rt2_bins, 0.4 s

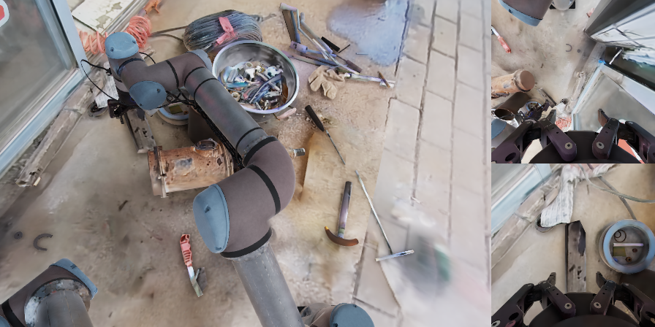R 639 181 90, 1 0 -100, 37 -93 0, 87. L 371 436 414, 47 0 -88, 3 100 1, 88. Camera 3 4 999, 46 -17 -87, -4 -98 17

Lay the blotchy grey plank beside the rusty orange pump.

0 129 128 128 127 128 127 0 128 128 128 128 128 128 0
